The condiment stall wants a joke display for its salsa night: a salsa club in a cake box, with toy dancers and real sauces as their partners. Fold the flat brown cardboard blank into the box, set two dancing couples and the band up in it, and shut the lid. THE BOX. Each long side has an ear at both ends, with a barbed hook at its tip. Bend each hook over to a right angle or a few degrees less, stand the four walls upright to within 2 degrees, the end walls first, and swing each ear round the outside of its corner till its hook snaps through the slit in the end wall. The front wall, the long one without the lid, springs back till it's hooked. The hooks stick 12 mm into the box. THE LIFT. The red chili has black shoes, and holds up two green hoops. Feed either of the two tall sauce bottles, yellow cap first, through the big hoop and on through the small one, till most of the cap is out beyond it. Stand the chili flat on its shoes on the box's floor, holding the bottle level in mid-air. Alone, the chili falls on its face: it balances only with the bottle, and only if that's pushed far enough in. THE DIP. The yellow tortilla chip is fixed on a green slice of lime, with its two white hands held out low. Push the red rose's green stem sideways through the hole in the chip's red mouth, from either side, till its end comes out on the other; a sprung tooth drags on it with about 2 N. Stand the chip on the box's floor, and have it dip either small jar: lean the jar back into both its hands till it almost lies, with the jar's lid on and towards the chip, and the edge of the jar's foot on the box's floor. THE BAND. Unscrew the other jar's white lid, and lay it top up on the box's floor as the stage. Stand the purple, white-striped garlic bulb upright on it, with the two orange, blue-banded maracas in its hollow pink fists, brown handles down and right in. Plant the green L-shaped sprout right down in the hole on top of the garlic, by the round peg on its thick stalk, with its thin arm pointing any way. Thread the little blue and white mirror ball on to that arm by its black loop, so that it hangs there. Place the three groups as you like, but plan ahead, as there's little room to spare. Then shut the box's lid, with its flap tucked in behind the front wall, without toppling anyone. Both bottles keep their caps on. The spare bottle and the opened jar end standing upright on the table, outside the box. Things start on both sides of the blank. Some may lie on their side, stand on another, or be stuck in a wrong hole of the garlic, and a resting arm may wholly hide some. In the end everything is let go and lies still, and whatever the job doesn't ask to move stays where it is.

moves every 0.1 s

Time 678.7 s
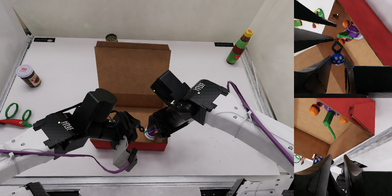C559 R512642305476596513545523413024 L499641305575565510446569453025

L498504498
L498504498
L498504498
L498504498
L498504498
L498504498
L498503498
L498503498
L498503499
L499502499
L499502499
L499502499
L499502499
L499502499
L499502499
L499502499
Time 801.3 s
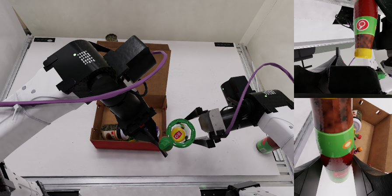C559 R528627295409538484473472592052 L514606285549586485578464551005

R494490494494500508490
R494491494495500507490
R495491494495500507490
R495491494495500507490
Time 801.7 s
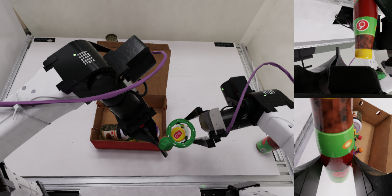C559 R528627295409537484473473592052 L514606285549586485578464551005

R495491494495500507490
R495491494495500507490
R495491494495500507490
R495491494495500507490
R495491494495500507490
R495491494495500507490
R495491493495500507490
R495492494495500507490
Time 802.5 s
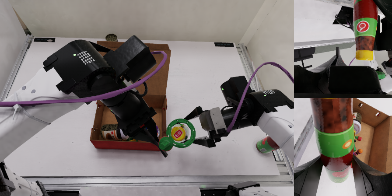C559 R528626295408535484474473593052 L514606285549586485578464551005

R496493495496500505490
R497495495497500504490
R498496496497500504490
R498496496497499504490
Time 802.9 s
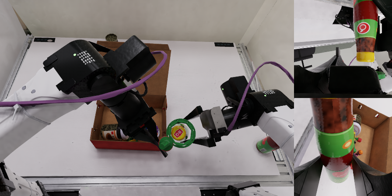C559 R528625295407534484474474593052 L514606285549586485578464551005

R498496496498499503490
R498497496498499503490
R498497497498500503490
R498497497498500503490
R498497497498500503490
R498497497498500503490
R498497497498500503490
R498497497498500503490
R498497497498499503490
R498497497498500503490
R498497497498500503490
R498497497498500503490
R498497497498499503490
R498497497498499503490
R498497497498499503490
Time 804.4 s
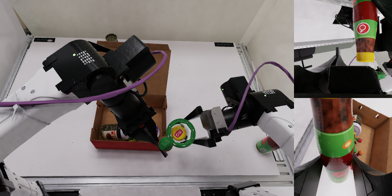C559 R528625295407533483474475593052 L513606285550586485578464551005

R498497497498500503490
R498497497498500503490
R498497498498500503490
R498497497498500503490
R498497497498500503490
R498497497498500503490
R498497497498500503490
R498497497498500503490
R498497497498500503490
R498497497498500503490
R498497497498499503490
R498497497498499503490
R498497497498499503490
R498497498498500503490
R498497498498500503490
R498497498498500503490
R498497498498500503490
R498497498498500503490
R498497497498500503490
R498497497498500503490
R498497497498500503490 L499505503502500501496
R498497497498500503490 L499511505504499501496
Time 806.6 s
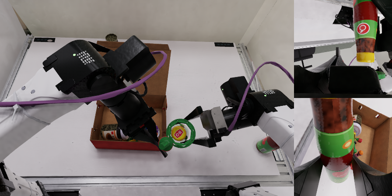C559 R528625295407533483474475593052 L513606284549586485578464551005

R498497497498500503490 L500515508504499501496
R498497497498500503490 L502517512505498500496
R498498497498500502490 L505515515505499499496
R499498497 L507516517505499498496
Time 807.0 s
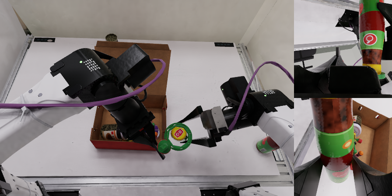C559 R527625294407533483474475593052 L513612285547587485579466552005

R499498497 L507516517505499498496
R499498497 L508517516505499498496
R499498497 L506512515505499499496
R498498498 L505511515505499499496
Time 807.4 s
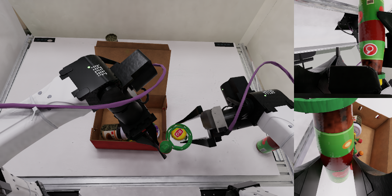C559 R527625294407533483474475594052 L514616286548586485578465552005

R498498498 L505510515505499499496
R498498498 L504513515504499499496
R499498497 L503511515504499500496
R499498497 L503511515504499500496
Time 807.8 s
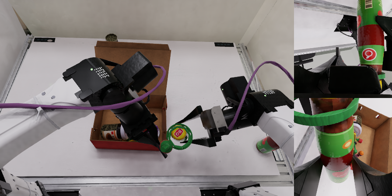C559 R527625294407533483475476594052 L515618287549586486578464551005

R499498497 L503511515504500500496
R499498498 L503514515503499500496
R499498498 L503514515503499500496
R499498498 L503512514
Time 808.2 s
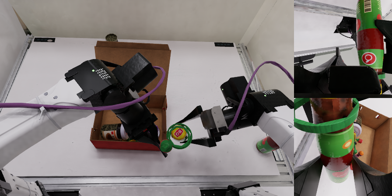C559 R527625294407532483475476594052 L515619288549586487578463551005

R499498498 L503509513
R499498498 L502508512
R499499498 L502508511
R499499498 L502508511
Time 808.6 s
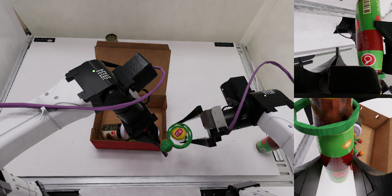C559 R527625294407532483475476594052 L516619288550586487578463551005

R499499498 L502508511
R499499498 L502508511
R499499498 L501508511
R499499498 L501508511
R499499498 L501508510
L501507509
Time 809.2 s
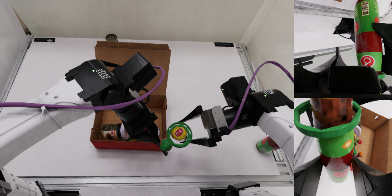C559 R527624294407531483475476594052 L516620289550586488577462551005

L501507508
L501507507
R500502499 L501506506
R500502499 L501506506
R500502499 L501506506
R500502499 L501506506
R500502499 L501506506
R500502499 L501506506
R500502499 L501506506
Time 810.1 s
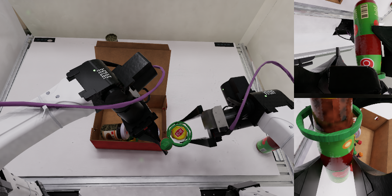C559 R527624294406531483475475594052 L516620290550586488577462551005

R500502499 L501505505
R500502499 L500503503
R500502499
hold
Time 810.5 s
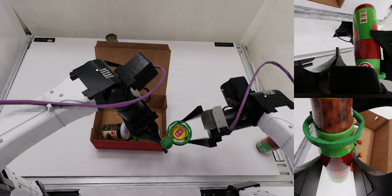C559 R527624294406531483475476594052 L516622291549586489578463551005

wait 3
L500501500
L501502500499501500496
L501503501
L502504501498501499496
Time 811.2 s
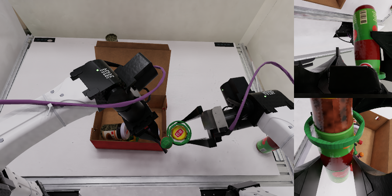C559 R527624294406531483475476594052 L516622291549587489578463550005

L503505501498501498496
L504506500497502498496
L505505499497502497496
L504505499497502498496
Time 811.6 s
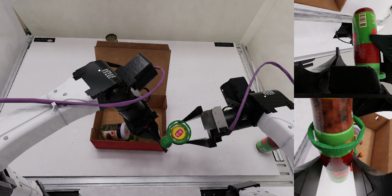C559 R527625294406531483475476594052 L517624292550586488578462550005

L504506499497501498496
L503506499497501499496
L502505499
L501505499
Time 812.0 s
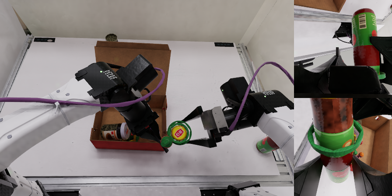C559 R527625294406531483475476594052 L517625292551585487578462550005

L501503499
L501501498
L501501498
L501501498
L501501498
L501501498
L501501498
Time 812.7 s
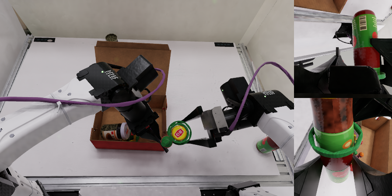C559 R527625294406531483475476594052 L517626292550585487578462550005

hold
L500499498
L500498498
hold
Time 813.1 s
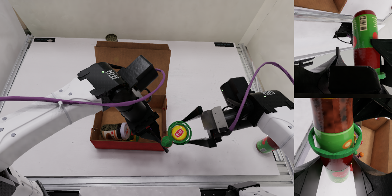C559 R527625294406531483475476594052 L517626292550585486578462550005

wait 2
L500501500
L501503500
L501505501
L502507502
L503507503
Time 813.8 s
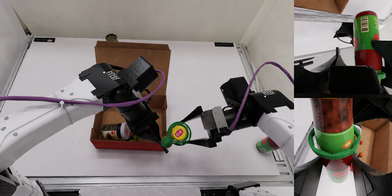C559 R527625294406531483475476594052 L518627292550585485578463551005

L503507504
L503506504
L503506504
L503506504
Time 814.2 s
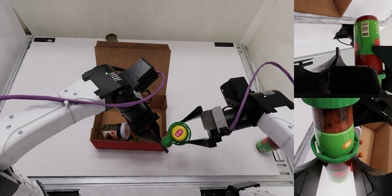C559 R527625294406531483475476594052 L518629292550585485578463551005

L503506504
L503504503
L502503502
L501501502
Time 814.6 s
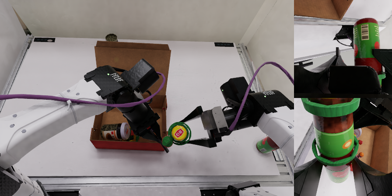C559 R527625294406531483475476594052 L518630293550585485578463551005

L501501502
hold
hold
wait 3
L501502501
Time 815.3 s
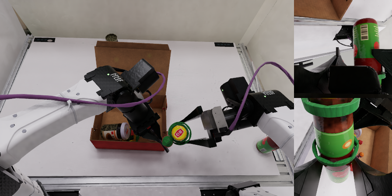C559 R527625294406531483475476594052 L519630293551585485578463550005

L501503501
L501504502
L501504502
L501503501
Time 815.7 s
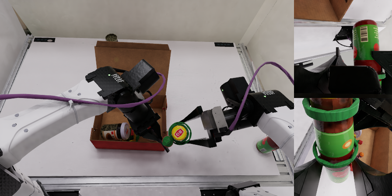C559 R527625294406531483475476594052 L519631293551585485578462550005

L500502501
hold
hold
L500501501500500501515
L500501501500500501515
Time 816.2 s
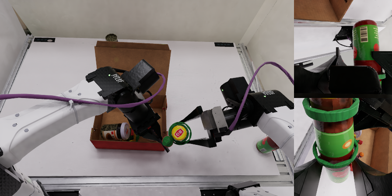C559 R527625294406531483475476594052 L519631293551585485578462550011

L500501501500500501514
hold
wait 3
L497494501
L494489501
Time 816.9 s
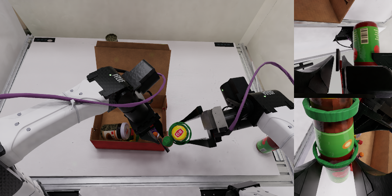C559 R527625294406531483475476594052 L519631294551585485578463550019

L489481503
L484475503
L483473502
L483475499
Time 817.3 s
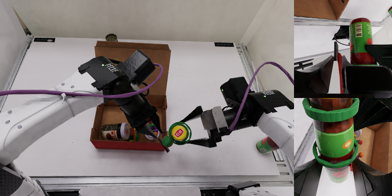C559 R527625294406531483475476594052 L517626297551585486577462550019

L487483495
L490488493
L493492492
L496492493
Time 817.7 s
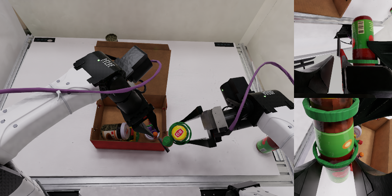C559 R527625294406531483475476594052 L514624297549586485578464550019

L497491495
L497491495
L497491495
L498491495
L498491495
L498491495
L498491495
L498491496
L498491496
L498491497
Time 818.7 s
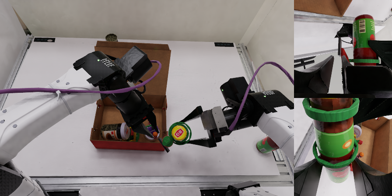C559 R527625294406531483475476594052 L514624296549586484579465551019

L498492497
L499492498
L499492498
L499492498
L499492498
L499492498
L499492498
L499492498
L499493498
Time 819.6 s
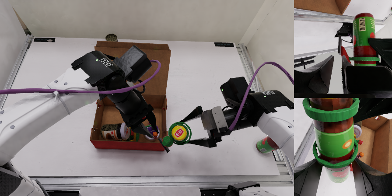C559 R527625294406531483475476594052 L513623295549585484578464550019

L499495499
hold
hold
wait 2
L497501502503503502500
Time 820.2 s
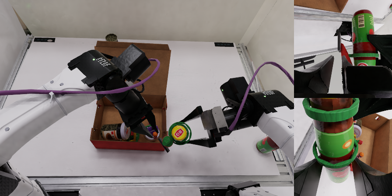C559 R527625294406531483475476594052 L513621295550585485578463550019

L494499503506506505500
R496497505501502496490 L483500504510510508500
R491495511502505492490 L472505505513512511500
R487493518503508486490 L458515504514512514500
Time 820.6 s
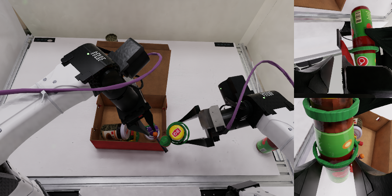C559 R525624294407532482474477594052 L510619295547587488583461540019

R487492525505512482490 L449517503516512514500
R491494528504513483490 L454514502514510512500
R492497532504515482490 L452512501515510511500
R493499534505517481490 L453513502515510510500
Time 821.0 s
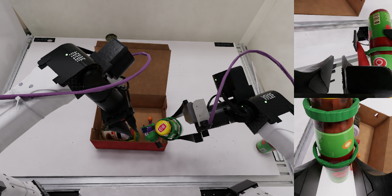C559 R520621296412545486475479595052 L497620295540592496589462527019

R493500534506516482490 L454517503513509511500
R492500537507516481490 L451515505514509511500
R493501540508518481490 L451512506516510510500
R493500540509517482490 L453513506514509510500
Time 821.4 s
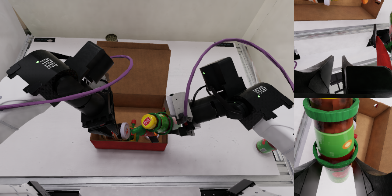C559 R516621300419558492478483596052 L484621294535594505592465515019

R493501540509518481490 L452512508515509510500
R494500542510519481490 L452511510516510510500
R495500541511518482490 L455512510514509510500
R495502541511519481490 L454510513516509510500
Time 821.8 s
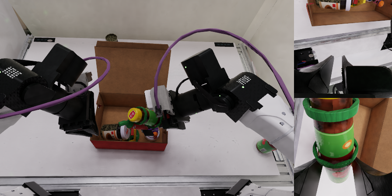C559 R511622305428569499482484597052 L470622294531594515595468504019

R496503542511519480490 L454508516517510510500
R497501540511518482490 L460509516515509510500
R497502542512519482490 L459506519517510510500
R498503543513520481490 L459504521518510510500
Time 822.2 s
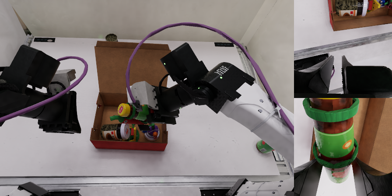C559 R507625310440580504487485598052 L458622297528592527596473494019

R499501540513518483490 L464505521515509509500
R497503542514519482490 L464502523516509509500
R498504543515520480490 L463500527517511510500
R500501540515518482490 L470502524514509509500
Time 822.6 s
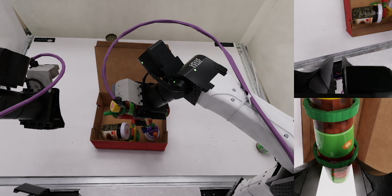C559 R503628316454588510492484598052 L446621301523589540597481486019

R500502541515518482490 L472499525515510508500
R503502539515518483490 L478498525514510507500
R504500539515518483490 L478498526514509506500
R506498535515515486490 L483500523511507505500
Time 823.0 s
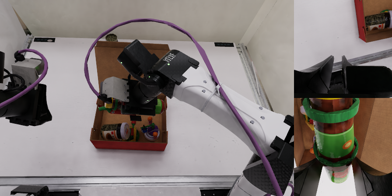C559 R499632321466593515497483598052 L438619305520585549597489478019

R508497532515514487490 L488500521509507504500
R510496530515513488490 L491500520508507503500
R508494530515513488490 L491500520508505503500
R507494530515512489490 L491500519507504502500
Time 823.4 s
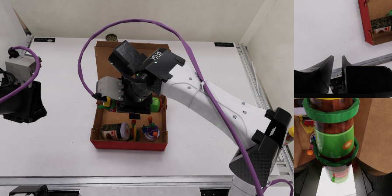C559 R497634323473595518500482598052 L434618308521582554596494473019

R508495529514511489490 L493500518507504502500
R511493526514510490490 L495501515505503502500
R512492526514510490490 L495501515505503502500
R511492526515510490490 L495501515505503502500
